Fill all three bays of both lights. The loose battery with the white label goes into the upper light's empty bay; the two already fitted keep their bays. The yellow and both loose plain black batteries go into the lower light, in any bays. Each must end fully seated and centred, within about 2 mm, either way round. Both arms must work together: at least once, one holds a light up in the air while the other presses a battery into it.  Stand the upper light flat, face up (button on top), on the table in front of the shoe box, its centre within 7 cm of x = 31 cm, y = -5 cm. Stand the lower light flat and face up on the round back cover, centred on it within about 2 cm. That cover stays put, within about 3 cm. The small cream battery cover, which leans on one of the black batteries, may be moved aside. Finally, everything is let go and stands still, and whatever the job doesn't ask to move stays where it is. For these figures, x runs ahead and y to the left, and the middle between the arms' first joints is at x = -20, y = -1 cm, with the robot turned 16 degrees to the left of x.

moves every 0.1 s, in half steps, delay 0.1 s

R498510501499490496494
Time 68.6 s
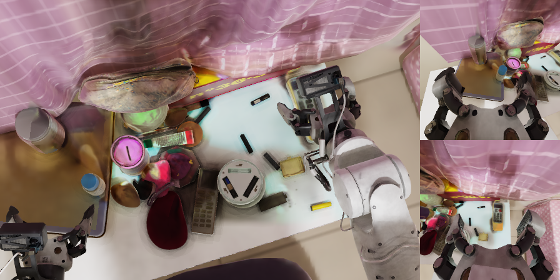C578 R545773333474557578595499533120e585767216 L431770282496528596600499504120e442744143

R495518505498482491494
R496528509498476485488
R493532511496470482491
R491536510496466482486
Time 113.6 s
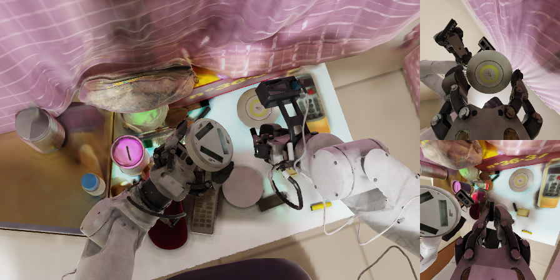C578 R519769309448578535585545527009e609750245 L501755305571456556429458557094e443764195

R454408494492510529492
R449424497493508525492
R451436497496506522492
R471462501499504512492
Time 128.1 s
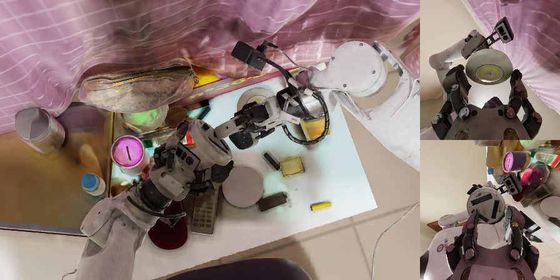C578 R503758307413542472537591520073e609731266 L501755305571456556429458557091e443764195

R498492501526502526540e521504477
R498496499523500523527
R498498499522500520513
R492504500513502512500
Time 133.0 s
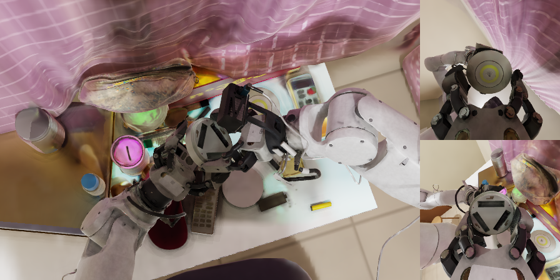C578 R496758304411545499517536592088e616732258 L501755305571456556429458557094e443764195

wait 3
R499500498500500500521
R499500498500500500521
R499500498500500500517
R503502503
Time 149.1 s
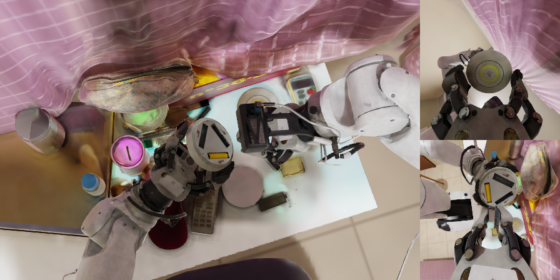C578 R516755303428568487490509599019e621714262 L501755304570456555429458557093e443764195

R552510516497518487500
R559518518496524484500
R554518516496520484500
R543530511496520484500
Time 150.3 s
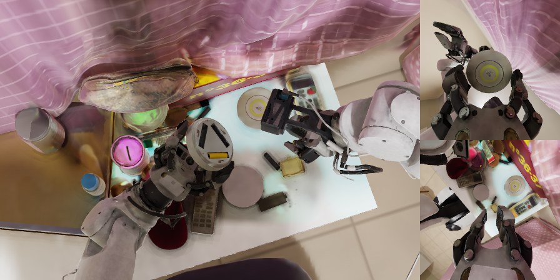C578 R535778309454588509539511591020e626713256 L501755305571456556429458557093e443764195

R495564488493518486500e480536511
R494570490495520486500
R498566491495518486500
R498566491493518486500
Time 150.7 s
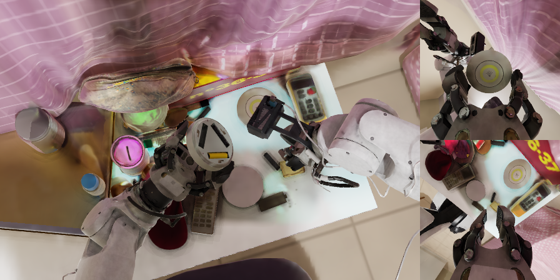C578 R534791308465593513553509585020e622720259 L501755305571456556429458557093e443764195

R498572493494522484500
R496566491496518484500
R496558491495514486500
R500550494495514488500
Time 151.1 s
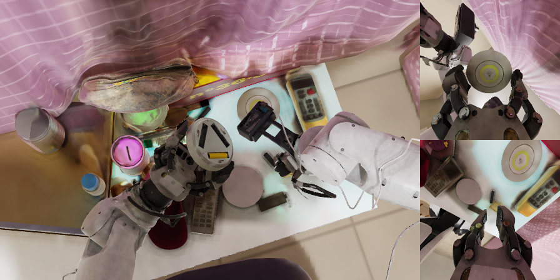C578 R534802307476596514564505577020e617725262 L501755305571456556429458557093e443764195

R500544494496512491500
R499534496498510493500
R499520498499506496500
R501516498499504496500
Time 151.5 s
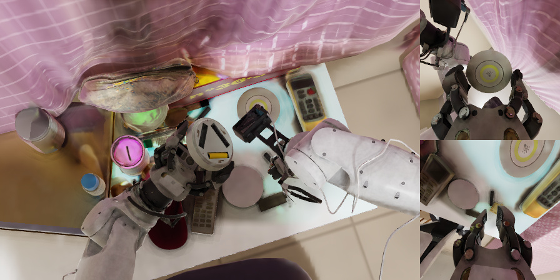C578 R534810307483597514570502571020e613729264 L501755305571456556429458557093e443764195

R501518498497506495500
R501520498497506495500
R501518498
R501518498499504498500
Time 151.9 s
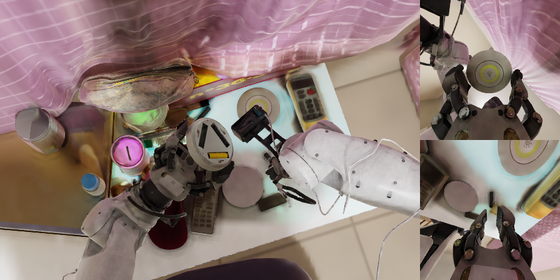C578 R534813306486598514573501569020e611730265 L501755305571456556429458557093e443764195

R501518498499506496500
R499514498
R499508498
R500504500
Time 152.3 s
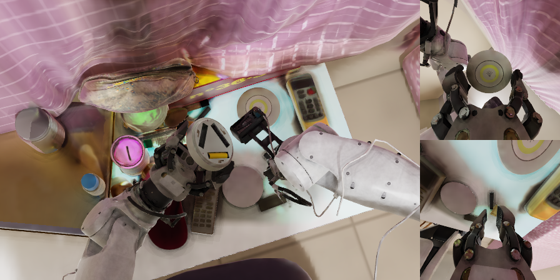C578 R534816306488598514575500567020e609731265 L501755305571456556429458557093e443764195

hold
hold
R494512509
R488520513
R487520511
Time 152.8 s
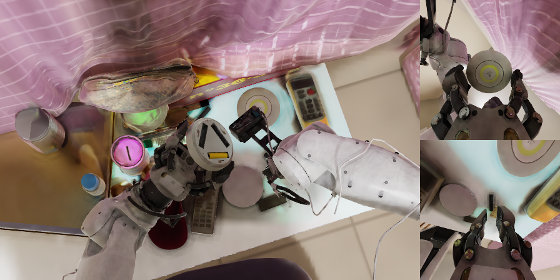C578 R534817307488598514575499567020e608732266 L501755305571456556429458557093e443764195

R492514508498502499500
R494512507
R495512505
R493514504
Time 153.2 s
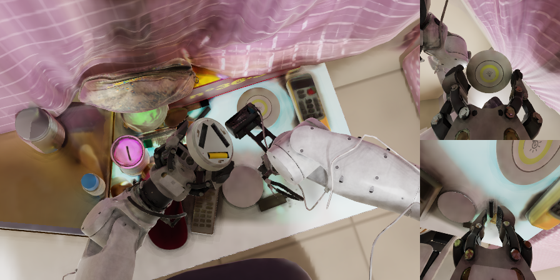C578 R532820309489598513575500566020e605734267 L501755305571456556429458557093e443764195

R495514505
R498508501
R498506499
R498510499
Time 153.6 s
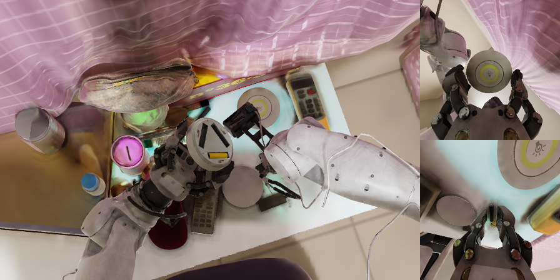C578 R531822310489598513575500566020e604735267 L501755305571456556429458557093e443764195

R500508500500500500479
R501504498500500500479
R500500500500500500491
R500500500500500500492
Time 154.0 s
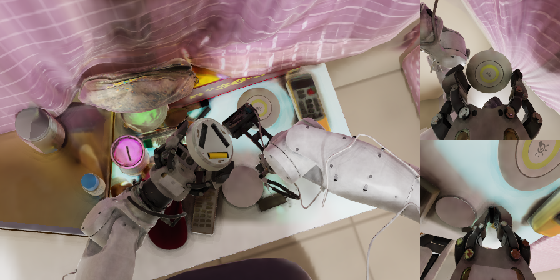C578 R531823310489598513575500566009e604735267 L501755305571456556429458557093e443764195

R501500498500500500492
R501500498500500500492
hold
R502500501
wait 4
R498484499
R498468499498502501492
R491440504497508505492
R486422507496514507492
R479404509493518511492
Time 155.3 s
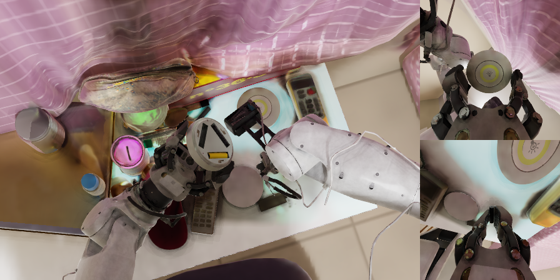C578 R530813309487599510579504561009e606732268 L501755305571456556429458557093e443764195

R477392508490522514492
R475382510488524515492
R475380508488526515492
R475380510490526516492
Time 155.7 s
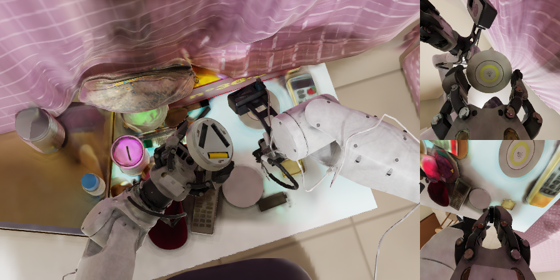C578 R526792308479598503588517545009e607727270 L501755305571456556429458557093e443764195

R475382508490526516492
R473388507488526515492e501458519
R471394507488526515492e501454521
R470410511488528515492
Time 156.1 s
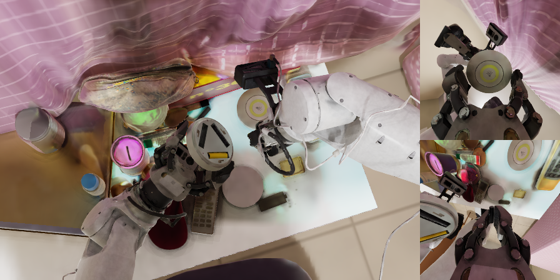C578 R521772308470595498592530527009e608721272 L501755305571456556429458557093e443764195

R464426509488528515492
R459444508485528517492
R458456510486530515492e511360520
R463460513482540514492e507372514
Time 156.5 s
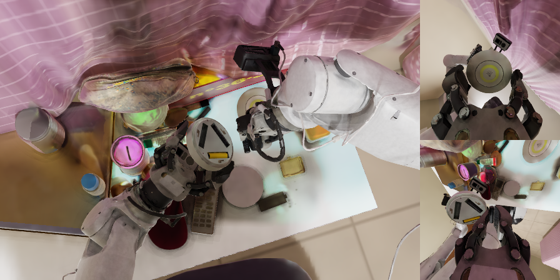C578 R512759307457590493590544507009e608710276 L501755305571456556429458557093e443764195

R460456518479544515492e500402508
R460458518479544515492e497432505
R460462516482538514492e495462505
R468472510489526511492
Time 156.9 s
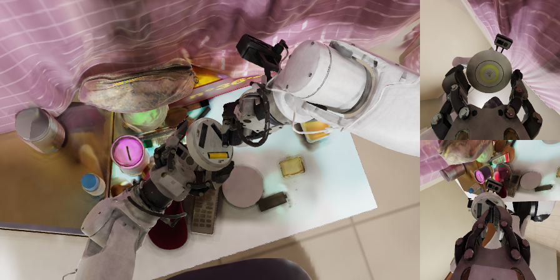C578 R503752309445584494582552476009e608697277 L501755305571456556429458557093e443764195

R474478504492518508492
R484488498495510505492
R494496498e498488501
Re500486500
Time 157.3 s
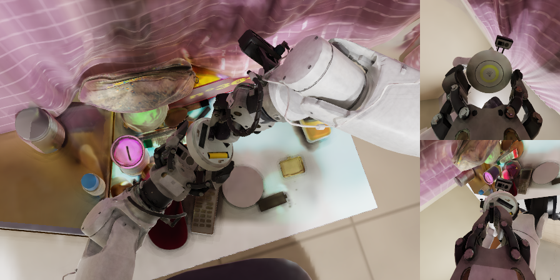C578 R500749310442581496577554467009e608696278 L501755305571456556429458557093e443764195

hold
R496496499
R497496497
hold
